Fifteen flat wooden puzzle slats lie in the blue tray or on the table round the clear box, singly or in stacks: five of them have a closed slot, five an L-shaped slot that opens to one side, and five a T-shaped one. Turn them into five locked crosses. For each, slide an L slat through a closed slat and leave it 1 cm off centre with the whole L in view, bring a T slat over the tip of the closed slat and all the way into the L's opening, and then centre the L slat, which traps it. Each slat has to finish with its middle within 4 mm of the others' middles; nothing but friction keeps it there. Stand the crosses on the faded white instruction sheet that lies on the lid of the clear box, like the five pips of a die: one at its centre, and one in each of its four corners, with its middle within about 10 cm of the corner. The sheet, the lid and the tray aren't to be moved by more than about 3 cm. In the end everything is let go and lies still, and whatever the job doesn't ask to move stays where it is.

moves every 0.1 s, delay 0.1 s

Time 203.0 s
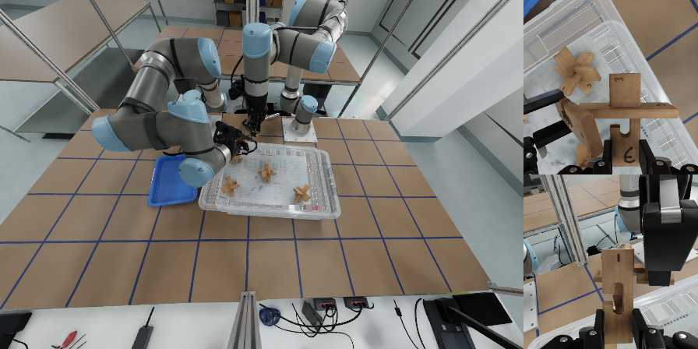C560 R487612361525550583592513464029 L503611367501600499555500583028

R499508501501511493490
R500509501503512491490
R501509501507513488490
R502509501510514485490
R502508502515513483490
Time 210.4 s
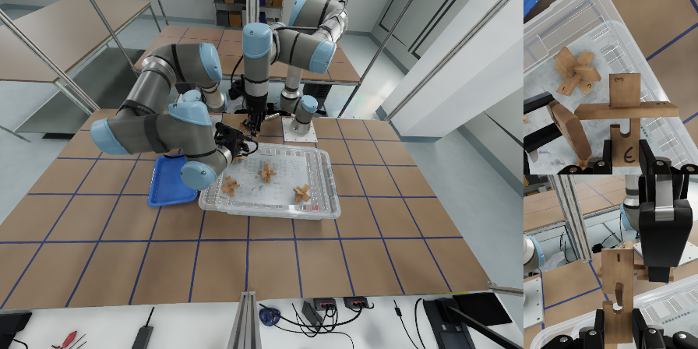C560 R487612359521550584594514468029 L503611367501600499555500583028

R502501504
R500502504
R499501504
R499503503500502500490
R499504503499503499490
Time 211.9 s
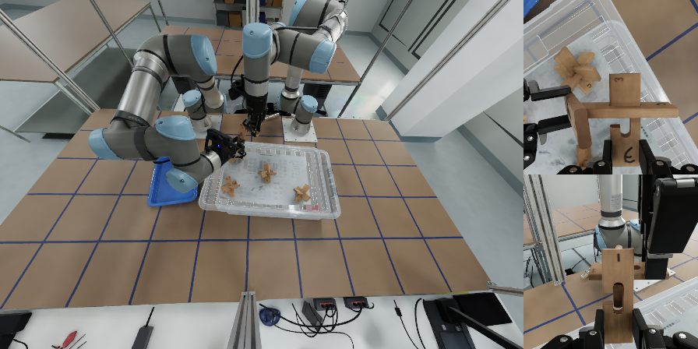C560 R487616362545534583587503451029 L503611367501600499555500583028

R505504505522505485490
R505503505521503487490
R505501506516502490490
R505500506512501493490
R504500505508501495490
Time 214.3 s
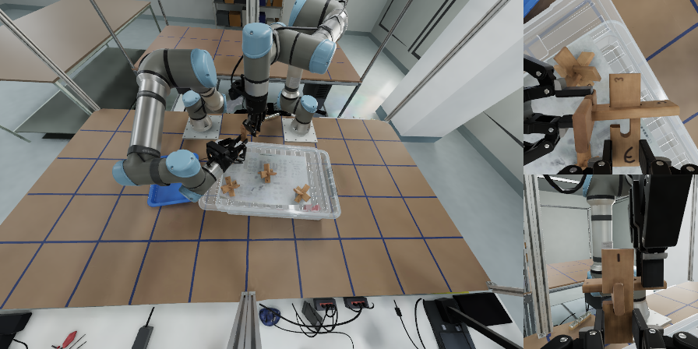C560 R491617366553502584584502447029 L503611367502600499555500583028

R506498509
R505498508
R505498507
R503499506
R502499505
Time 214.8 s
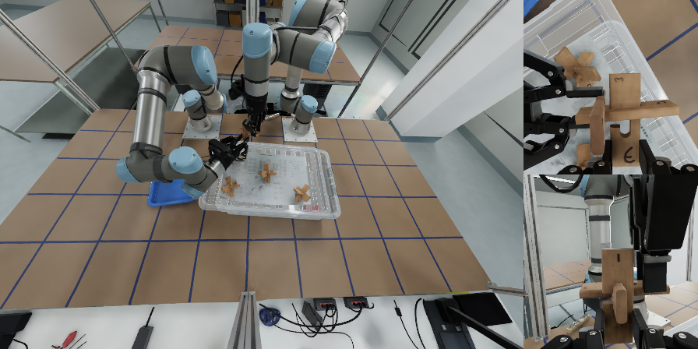C560 R493616368554502584584502446029 L503611367502600499555500583028

R501499504
R500499504
R500499504
R500499504
R501499504
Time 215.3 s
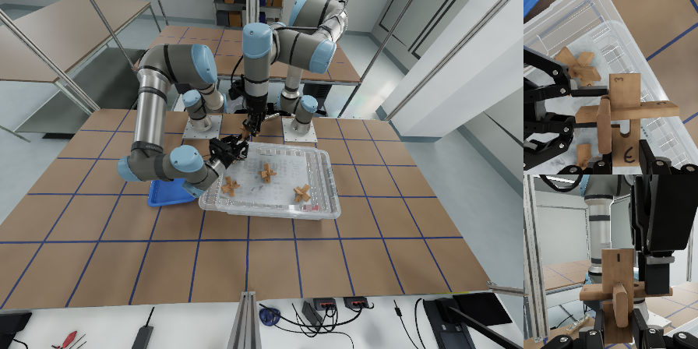C560 R493616369554502584584502446029 L503611367502600499555500583028

R502499505
R502499504
R502499503
R501499502
R501499502
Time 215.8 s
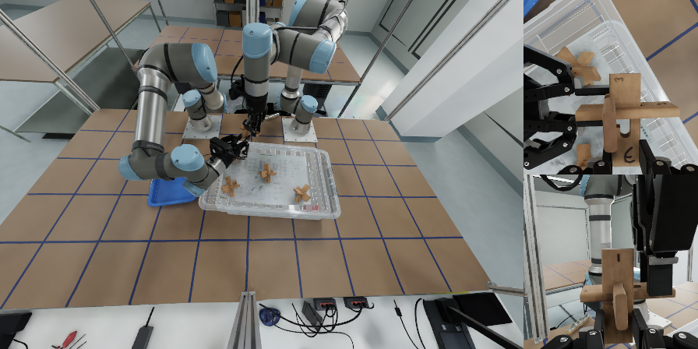C560 R494616370554502584584502446029 L503611367502600499555500583028

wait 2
R503500504499501498490
R505501506498501497490
R507501508498501497490
R507501509498501497490
R506500508
R505500507
R503500505 L499500501
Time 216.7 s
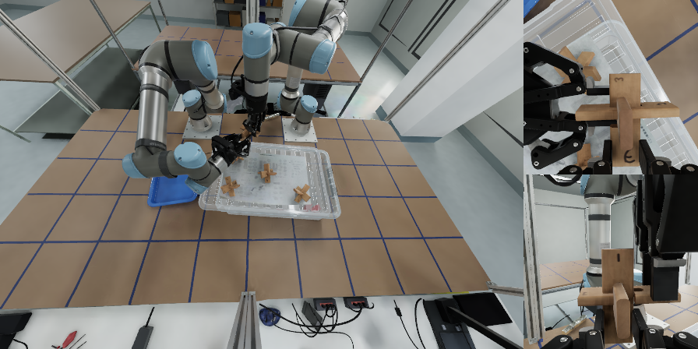C560 R495617373555502583583499445029 L503611367501600499555500583028

R502499503 L498500501
R500499501 L497500502
L495500503
L494500504
R500499500 L493500504
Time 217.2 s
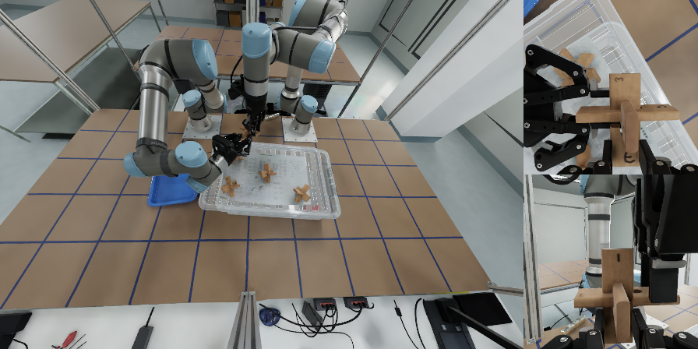C560 R496617373555502583583499445029 L502611368502600499555500583028

R499499499 L494500504
L495500503
L496500502
L497500501
L498501501
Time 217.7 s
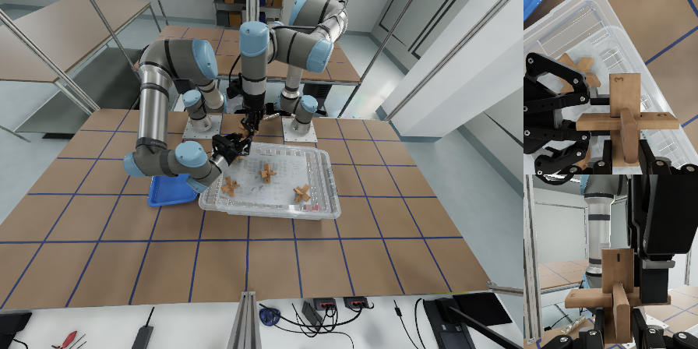C560 R496616373555502583583499445029 L501611369501600499555500583028

hold
hold
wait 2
R500501499500500500514
R500501499500500500514
R500501499500500500514
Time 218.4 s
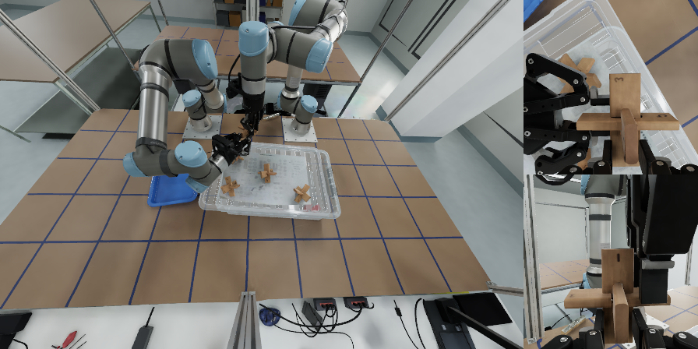C560 R495616373555502583583498445029 L501611369502600498555500583028

R501501499500500500514
R500501500500500500512
hold
hold
hold
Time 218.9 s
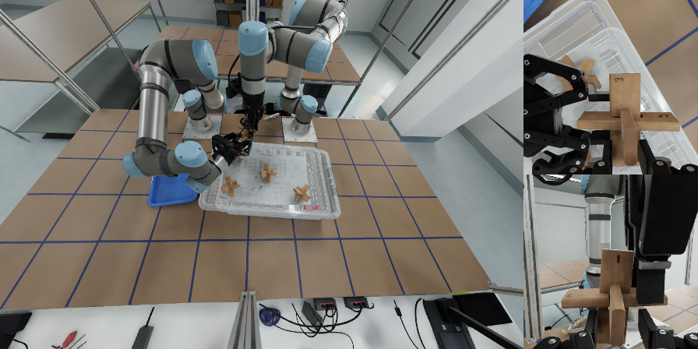C560 R496616373555502583583498445043 L500611369501600499555500583028

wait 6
R499500497
R497500494
R492502487
R487503479
R478503472 L506500498501498500490
R472503467 L512500497503497500490
R463501467 L529501495507491501490
R455498469 L543502493510486502490
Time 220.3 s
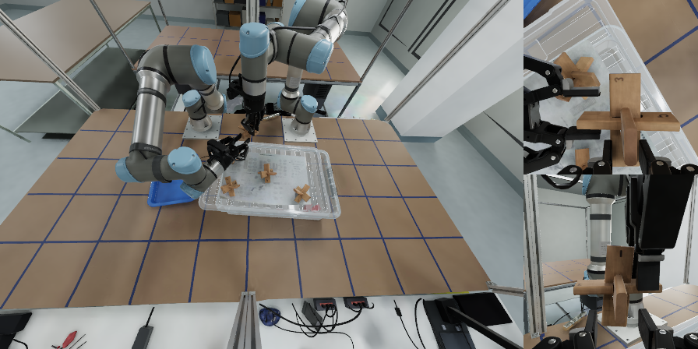C560 R491617367555502584584498445043 L502612369502600500554499584028

R447495473 L562504491516478504490
R441492476 L577506490520471506490
R436489478 L587511490525464509490
R432488479 L592514490528459512490
R434488481 L593519491530455516490
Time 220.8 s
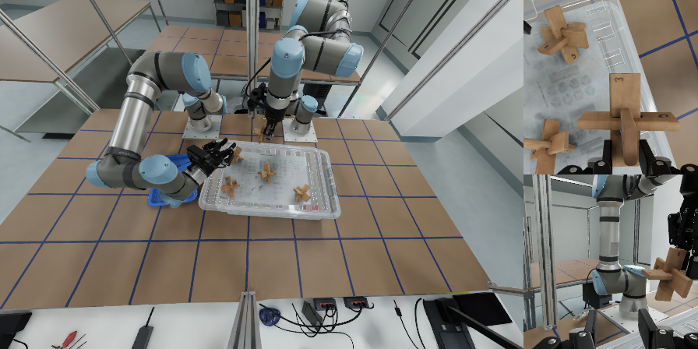C560 R475616359555502584584498445043 L521614366495598517533485593028

R438488483 L593524492531453519490
R450491486 L587532492529454521490
R461493489 L581538493526456523490
R474495493 L572549493523460523490
R484497495 L565558493519464523490
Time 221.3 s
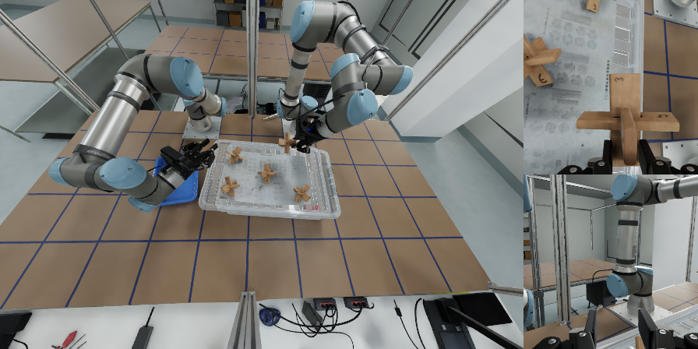C560 R458613354555502584584498445043 L548622363464586537494459591028

R492498497 L551563494515471520490
R496499498 L540565496512478517490
R498500499 L526556497508485512490
L517547498505491508490
L509533499503495505490
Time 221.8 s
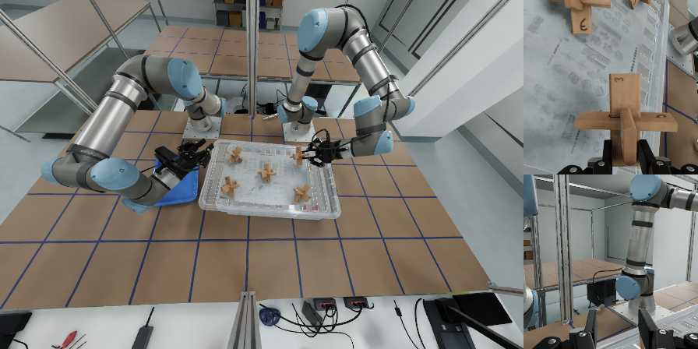C560 R456612353555502584584498445043 L563640362438570535480442579028

L505522499501497503490
L502513500500499501514
L501507500500499501511
L500504500500500500511
L500502500500500500511
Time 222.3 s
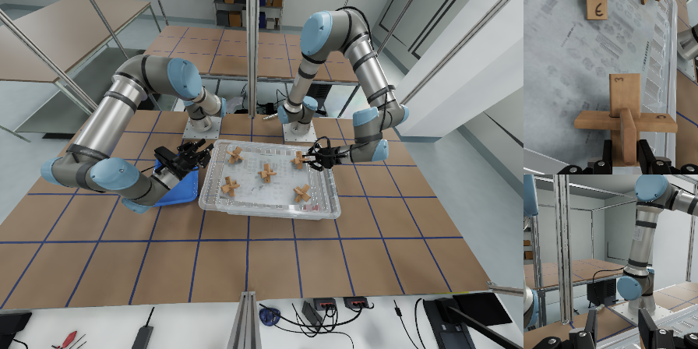C560 R456612353555502583584498445043 L565646362435568534479441578029

L500501499500500500508
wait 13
L502498500
L504496499
L511490496
L517485493
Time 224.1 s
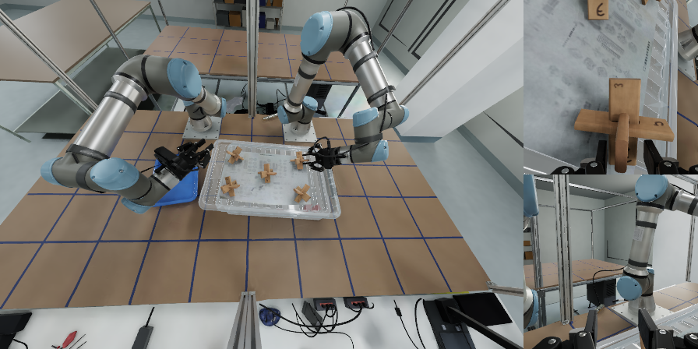C560 R455612353555502583583498445043 L565646361435568534479441578038

L523477490
L528471488
L529465488
L530460487
L529457488
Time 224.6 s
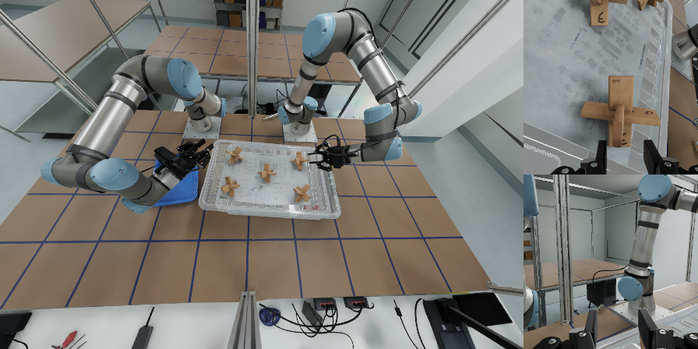C560 R455612353555502583583498445043 L572639358435568534479441578038

L527455489
L522461491
L518468493
L512479496
L507487498
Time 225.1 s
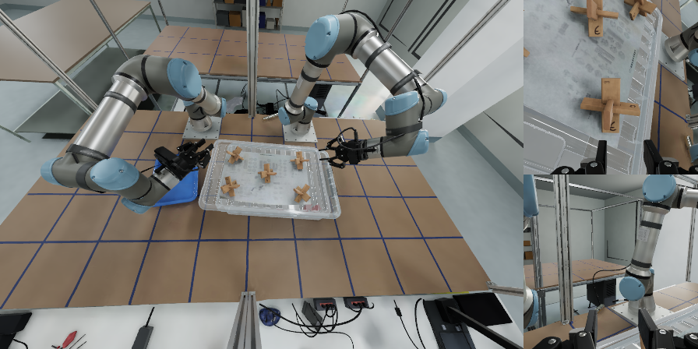C560 R455612353555502583583498445043 L579627355435568534479441578038

L504493499
L502497500
L502499500
hold
hold
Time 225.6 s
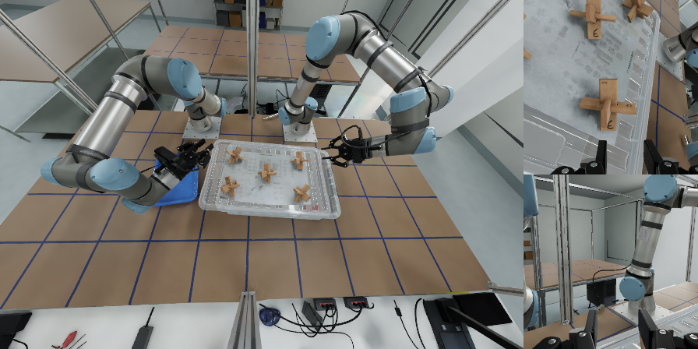C560 R455612353555502583583498445043 L580625354435568534479441578038

hold
hold
hold
hold
hold
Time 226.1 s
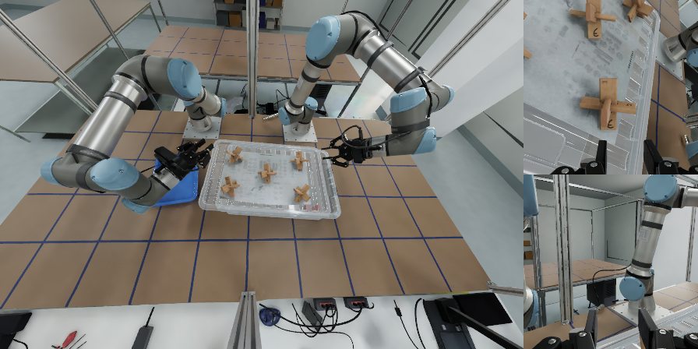C560 R455612353555502583583498445043 L581625354435568534479441578038

hold
hold
hold
hold
hold
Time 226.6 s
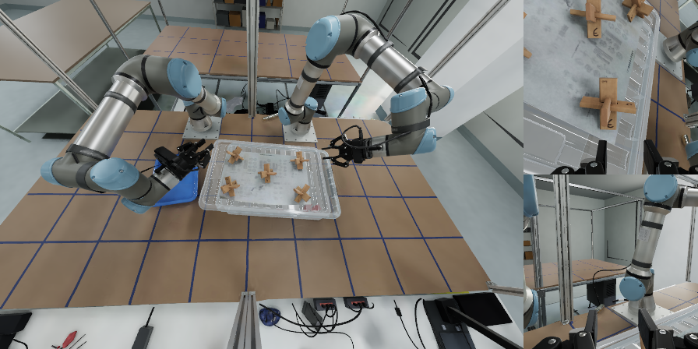C560 R455612353555502583583498445043 L581625354435568534479440578038

done
